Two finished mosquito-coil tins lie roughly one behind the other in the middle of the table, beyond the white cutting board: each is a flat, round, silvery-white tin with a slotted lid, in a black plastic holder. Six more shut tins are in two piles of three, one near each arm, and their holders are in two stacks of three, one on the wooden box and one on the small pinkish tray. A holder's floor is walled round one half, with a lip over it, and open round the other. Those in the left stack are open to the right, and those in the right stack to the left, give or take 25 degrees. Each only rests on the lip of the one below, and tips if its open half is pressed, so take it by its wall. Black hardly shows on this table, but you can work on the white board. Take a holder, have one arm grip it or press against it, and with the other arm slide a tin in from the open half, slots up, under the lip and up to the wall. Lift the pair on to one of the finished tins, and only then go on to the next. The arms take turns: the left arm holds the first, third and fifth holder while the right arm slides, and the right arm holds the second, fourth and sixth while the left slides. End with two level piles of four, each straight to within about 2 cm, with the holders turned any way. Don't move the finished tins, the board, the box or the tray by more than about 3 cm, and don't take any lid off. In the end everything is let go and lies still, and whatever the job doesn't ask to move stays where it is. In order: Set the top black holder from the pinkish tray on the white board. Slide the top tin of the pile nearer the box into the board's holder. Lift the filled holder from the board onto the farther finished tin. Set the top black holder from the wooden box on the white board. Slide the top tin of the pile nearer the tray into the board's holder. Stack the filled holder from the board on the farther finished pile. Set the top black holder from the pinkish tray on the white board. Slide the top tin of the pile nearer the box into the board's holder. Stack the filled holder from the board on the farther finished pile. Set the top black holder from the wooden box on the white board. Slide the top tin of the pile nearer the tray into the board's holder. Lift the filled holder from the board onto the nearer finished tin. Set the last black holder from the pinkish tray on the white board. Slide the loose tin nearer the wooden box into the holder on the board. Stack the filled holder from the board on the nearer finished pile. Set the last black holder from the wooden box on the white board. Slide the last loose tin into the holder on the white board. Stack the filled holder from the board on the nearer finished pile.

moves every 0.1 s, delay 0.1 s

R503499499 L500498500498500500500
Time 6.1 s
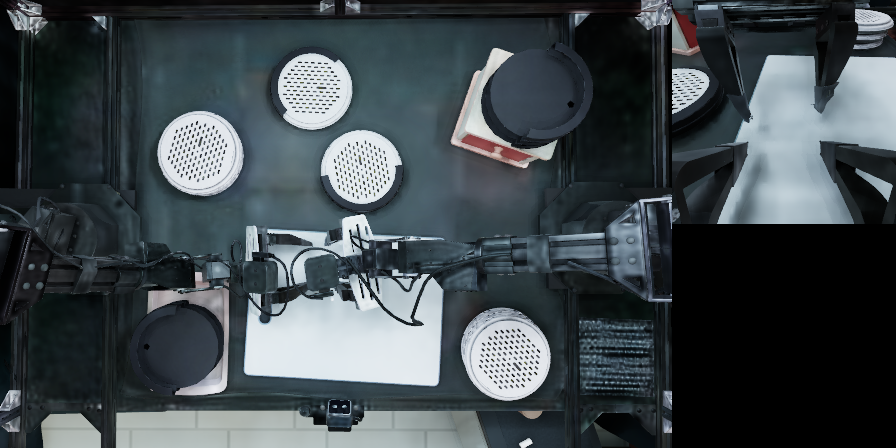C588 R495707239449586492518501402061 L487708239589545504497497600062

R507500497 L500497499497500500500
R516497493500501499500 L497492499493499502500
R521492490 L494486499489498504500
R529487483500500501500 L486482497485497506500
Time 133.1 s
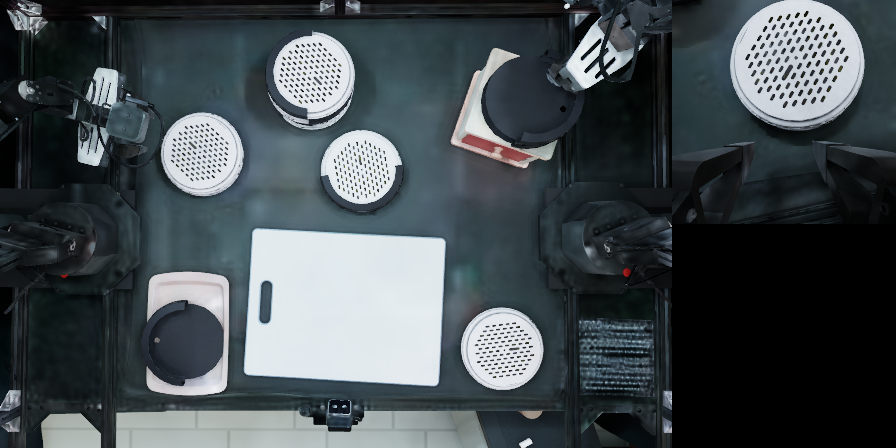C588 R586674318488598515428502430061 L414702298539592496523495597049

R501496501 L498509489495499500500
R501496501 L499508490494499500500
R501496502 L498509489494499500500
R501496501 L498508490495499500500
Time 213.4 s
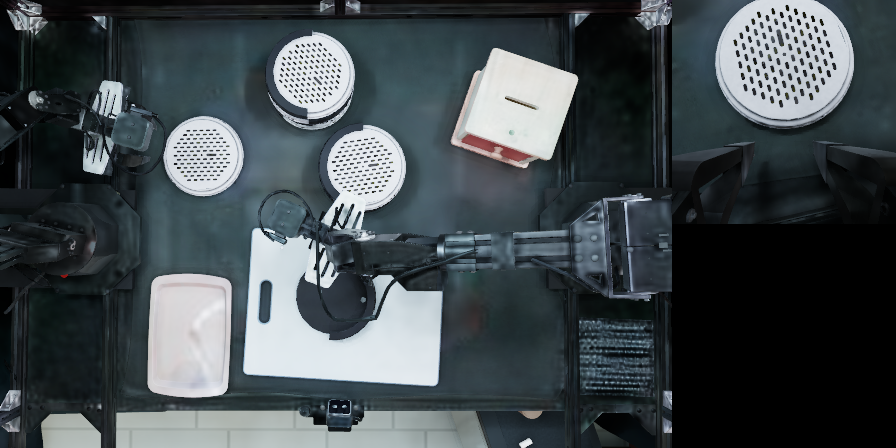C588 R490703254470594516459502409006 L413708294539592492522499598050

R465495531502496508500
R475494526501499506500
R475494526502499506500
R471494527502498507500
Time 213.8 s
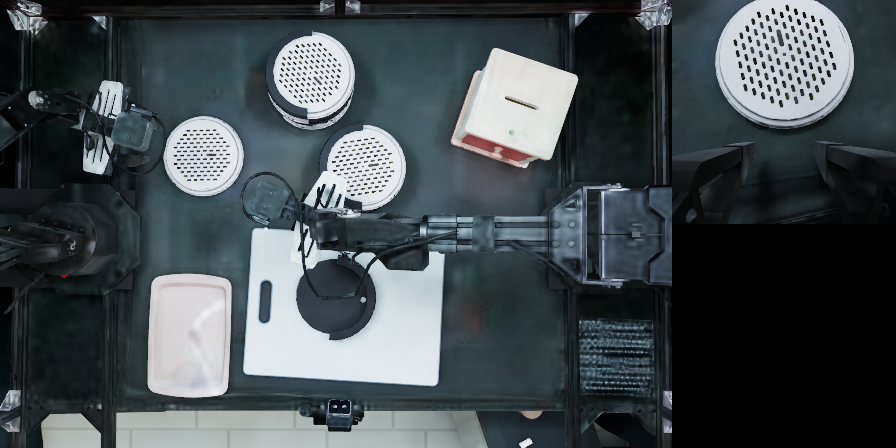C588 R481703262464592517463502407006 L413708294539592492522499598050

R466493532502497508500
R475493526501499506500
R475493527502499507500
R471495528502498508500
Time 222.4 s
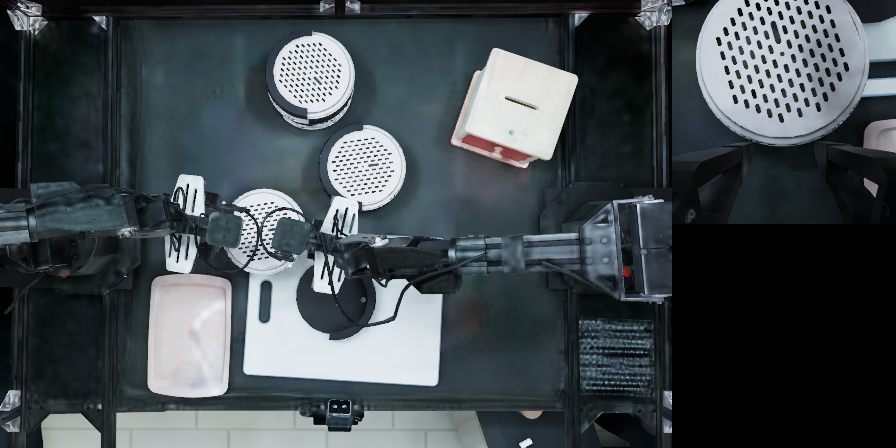C588 R486702250452587513477502403006 L448703254534594493513502599050

R509487474500498504500 L537486468502501493500
R507488477501498504500 L535487471501502493500
R508488474501498504500 L535486468501502492500
R509489474500498503500 L537485466501501492500
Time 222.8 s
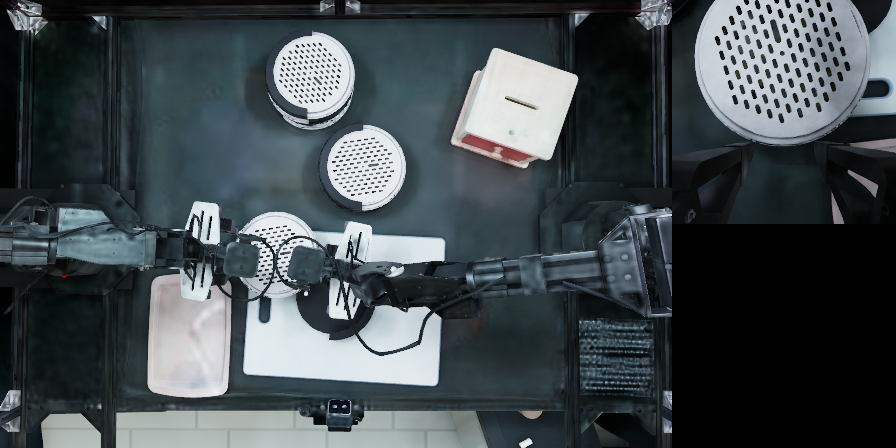C588 R491702240452587512478502402006 L453703244533594495512501599050

R506488477500498503500 L535485468500501492500
R505489477500498503500 L534486470500501492500
R504492481501498503500 L533487473500501492500
R503492484501498504500 L531487475500501492500
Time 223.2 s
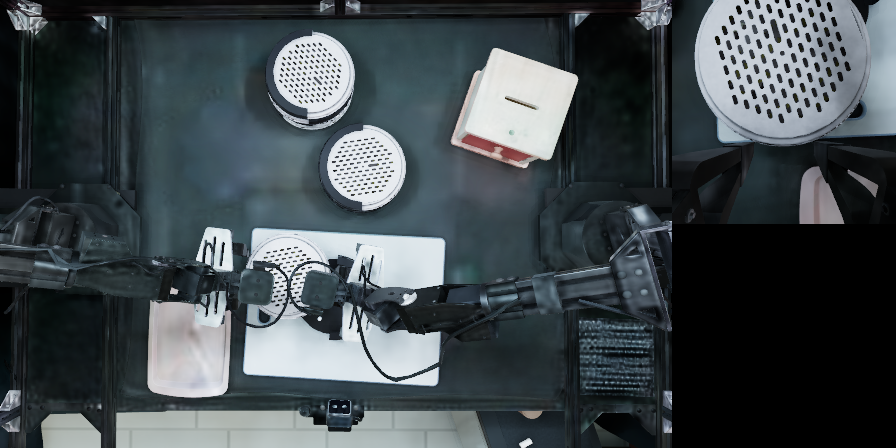C588 R496702231453588511480502402006 L458703235533594496511500599050

R500497489501498504500 L529491480500501492500
R496499494500499504500 L526495485499501492500
R495502496500499503500 L524496488499502492500
R494502498500499503500 L524495489499502492500
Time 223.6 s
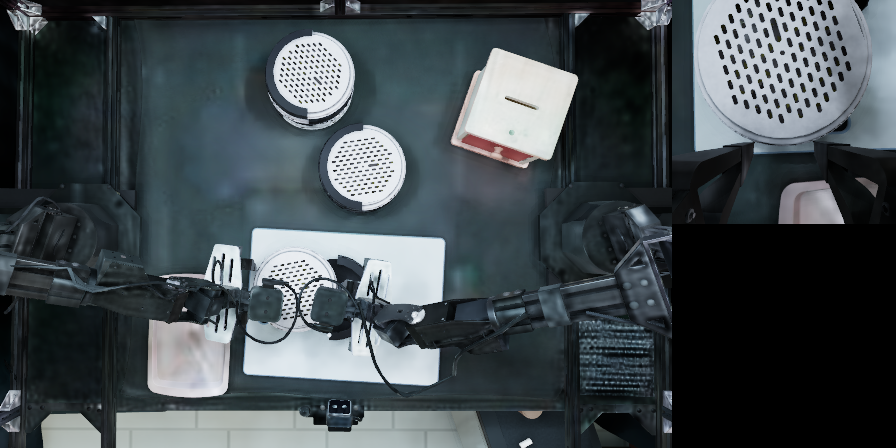C588 R499704226452587511481502402006 L461705229533594497510500600050

R493503499500499503500 L523494490499501492500
R493504501 L523491491499502492500
R493504502 L522491493499502492500
R492505503 L523491494498502491500
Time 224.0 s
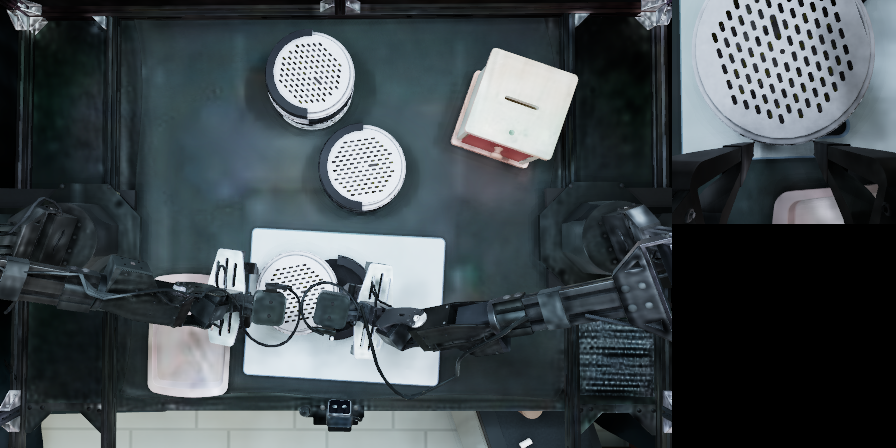C588 R499705224451587510481501402006 L462708228533594498510499599051

R493507503 L522493494498501492500
R492505504 L522492494498501492500
R491501505 L520490495499501492500
R490498505 L520488496498501492500
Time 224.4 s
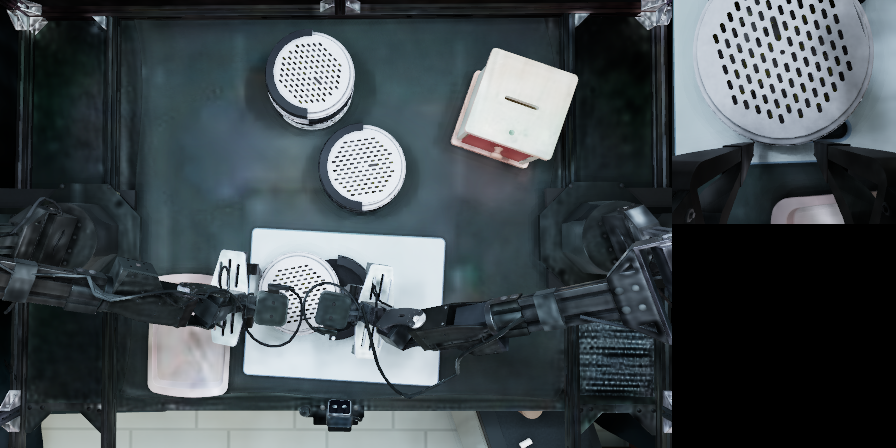C588 R500708224452587510481501402006 L462710227533594498510499600051

R490498505 L520487496498502492500
R490497505 L520487496498502492500
R490496505 L520487496499502492500
R490496505 L520487496498501492500
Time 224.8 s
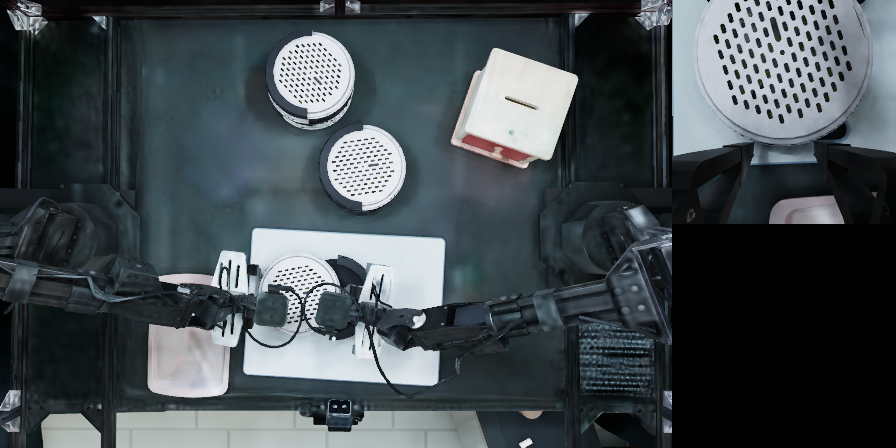C588 R500708224452587510482501402006 L462710227533594497510499600051

R489496505 L520487496498501492500
R490496505 L519487497498501492500
R490497505 L520487496498502492500
R489496505 L520487497498501492500
R490496505 L519487497499502492500
R489496506 L519487497499501492500
R489496506 L519487497499501492500
R490496505 L519487497498502492500
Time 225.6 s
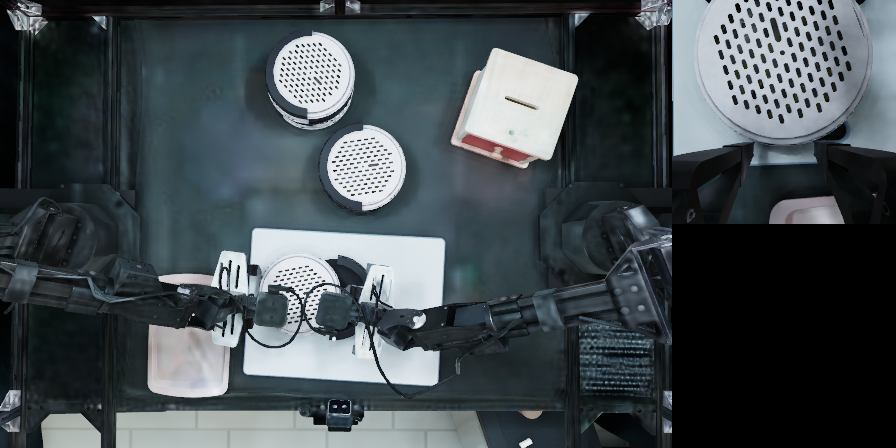C588 R500708224452587510482501402006 L463710227534594498510499600051

R489496506 L519487497498502493500
R490496506 L519487497498501492500
R489496507 L519487498499501492500
R489496507 L519487498499501492500
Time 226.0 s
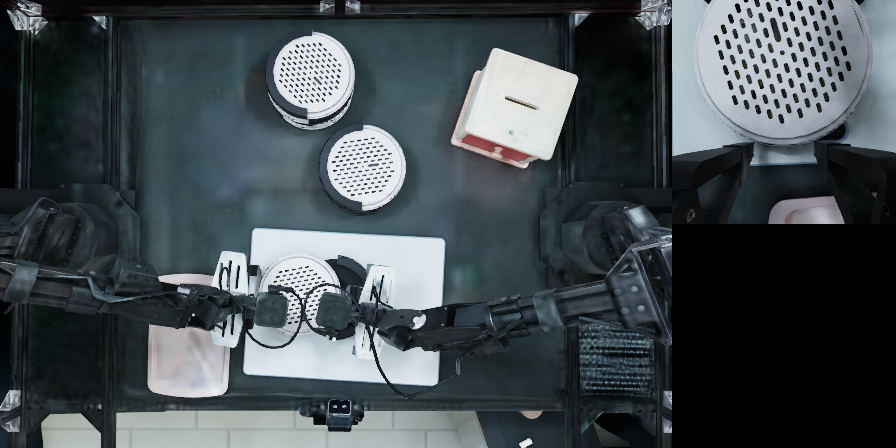C588 R500708223452587510482501402006 L463710227534594497510499599051

R489496507 L518488497499502493500
R489496506 L519487498498501493500
R492498507 L521489498498501493500
R494499505 L524490497499501493500
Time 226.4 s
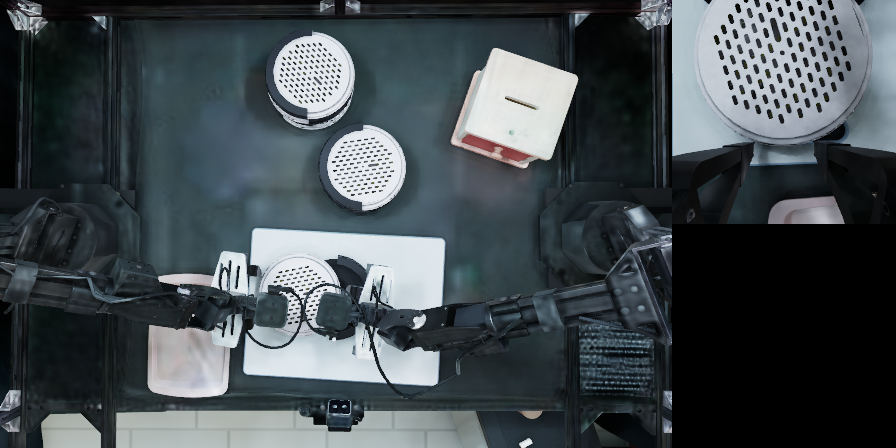C588 R500708223452587510482501402006 L463710227534594497510499600051

R495503506 L524494497499501492500
R495506505 L524495497498501492500
R498508501 L514497499498502492500
R502509500 L503498501498501492500
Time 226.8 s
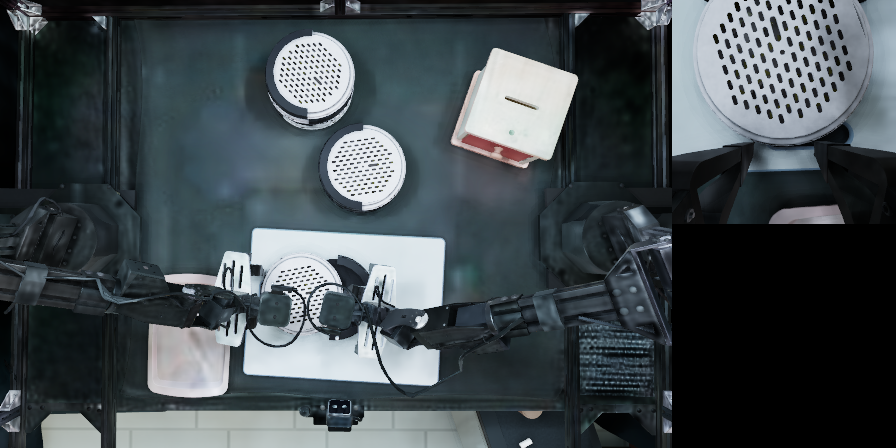C588 R501710223451587510481501402006 L464712227534594497510499600051

R502501500 L501496502499501493500
R504494500 L500494501499501495500
R510484500501498499500 L501496500500501496500
R515474498501497498500 L501498499500501497500
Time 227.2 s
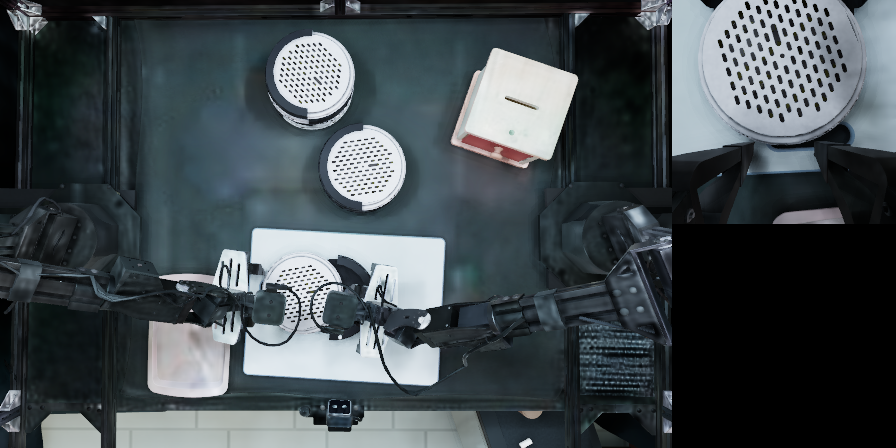C588 R502710224450586510481500402006 L463712227539592496511500599051

R527479496500495496500 L501499499500501496500
R537488493500493494500 L500500499499501496500
R540505491500492494500 L500500498499501496500
R537516491500493495500 L500499497500501497500
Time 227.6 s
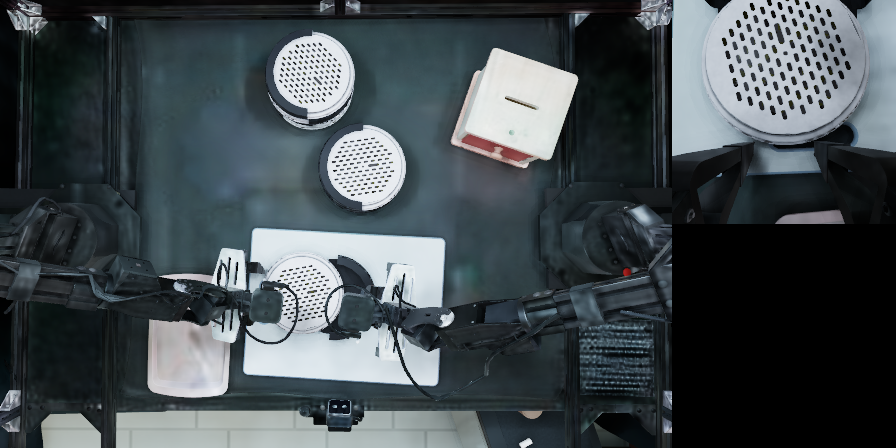C588 R510704223453588507486501401006 L463713228541591496510500600051

R525525494500495496500 L500498498
R515528495500496497500 L500498497
R502521498 L500498498
R493515500 L501497498
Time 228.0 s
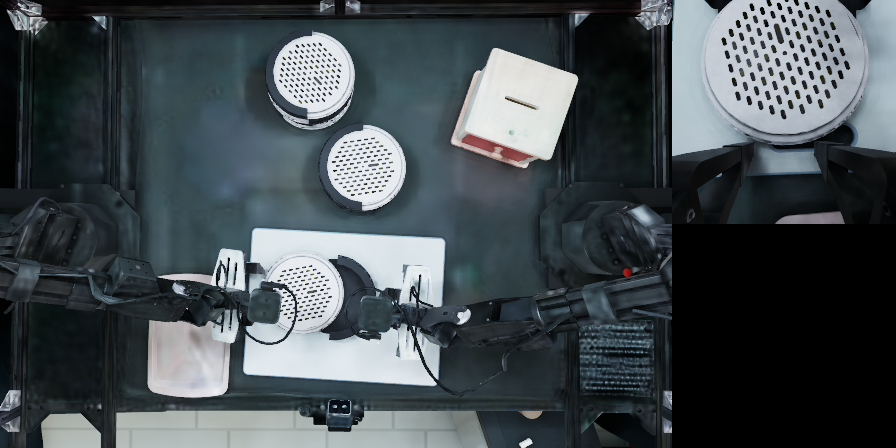C588 R517710222455589504491500400006 L463713227543590496510499600051

R487509502 L502498499
R484505501 L503499499
R489504501 L511499498
R492503501 L518499497
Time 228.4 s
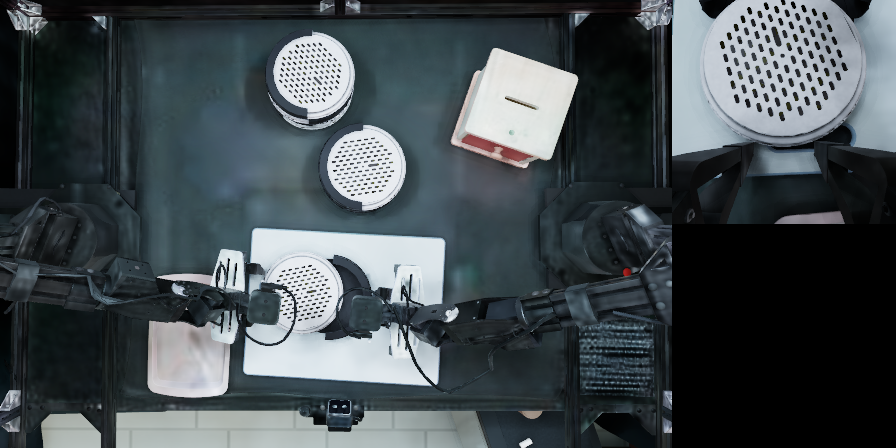C588 R514712222457590504492500400006 L464713227543590496510499599051

R494502501 L527498496
R495503501 L530498497
R496503501 L529498500
R497503501 L520498500
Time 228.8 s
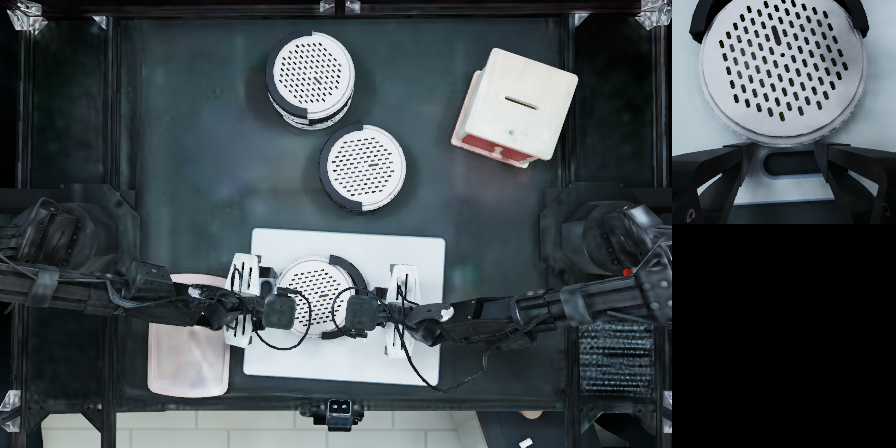C588 R513712222457590504492500400006 L470713225543590496512499599051

R496502501 L517496501
R496502502 L517495500
R497502501 L518494500
R497500501 L517494501
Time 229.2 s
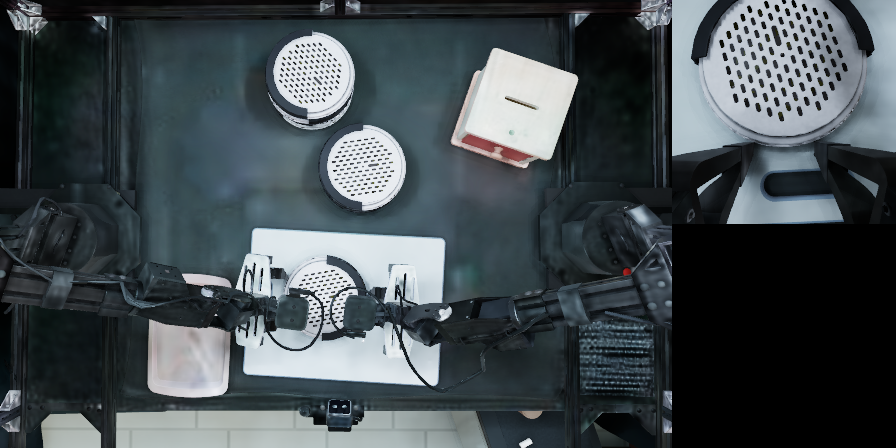C588 R513712222457590504492501400006 L474713225542591496511499599051

R497500501 L518492500
R495496502 L520489500499500497500
R493493504 L522486500499500496500
R492492504 L521487499499500496500
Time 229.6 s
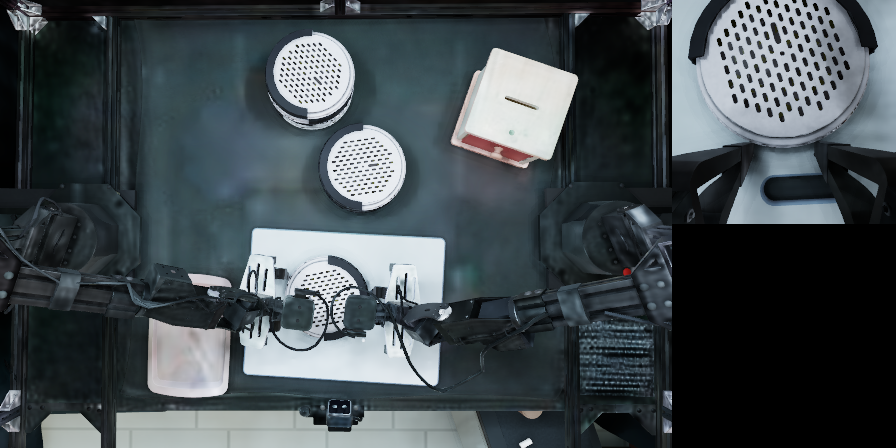C588 R514713222459591504492501400006 L475713225540592496511499599051

R490492503 L519488499499500496500
R490491503500500504500 L518489500499500495500
R489491503500500504500 L517489500499500495500
R489491503500500504500 L518489500499500495500
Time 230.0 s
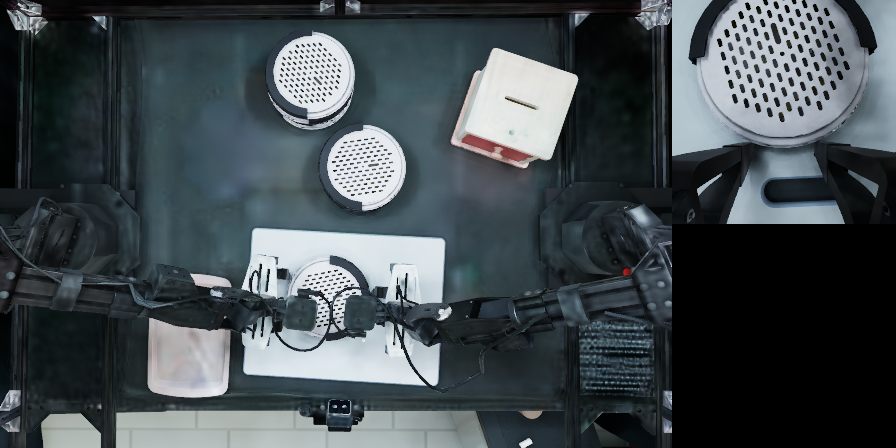C588 R514713222460591505493502400006 L475713225539592497511499599051

R490491503500500504500 L518489500499500495500
R490492503500500503500 L518489499499500494500
R490492503500500503500 L518489499499500494500
R490492502499500503500 L518489500499500494500
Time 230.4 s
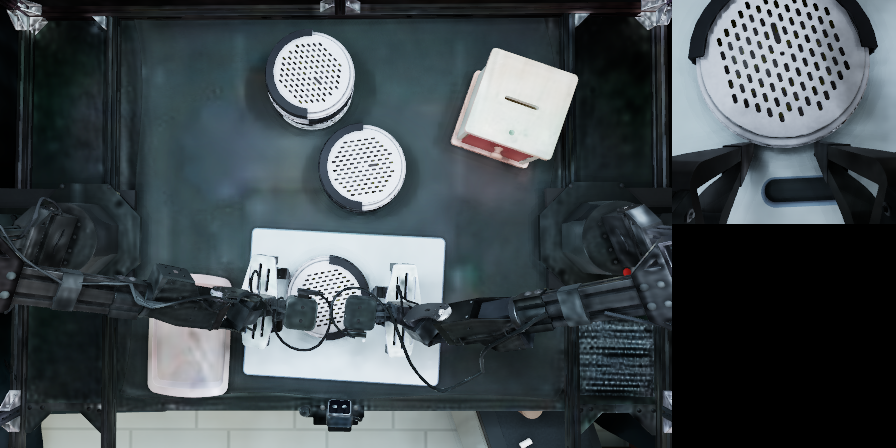C588 R514713223460591505493502400006 L475713225539592497511499599051

R490492502499500503500 L518489499498501495500
R490489505499500504500 L518485501498500495500
R489485507500500504500 L518481503498500494500
R489477514500500504500 L519471510499499494500
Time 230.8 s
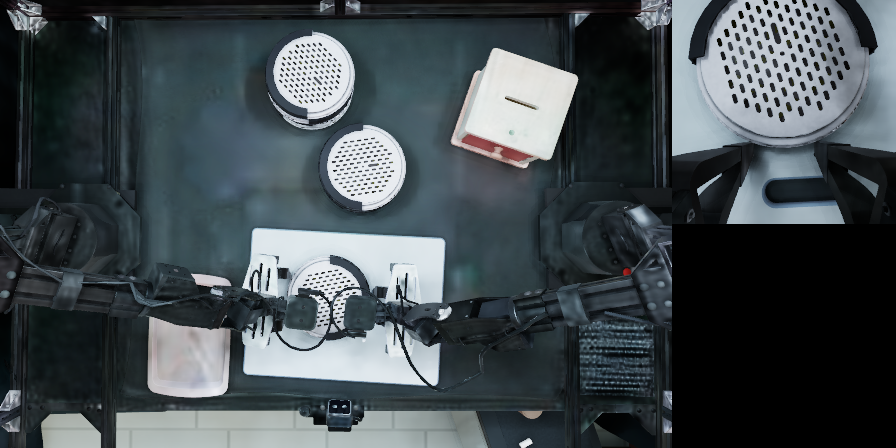C588 R514713223460592505493502400006 L475713225538592496511499599051

R490469519499500504500 L521460515499499494500
R492459527499500504500 L522449522499498494500
R494452531499500504500 L523443527498498494500
R497443536499500504500 L525435532498497493500
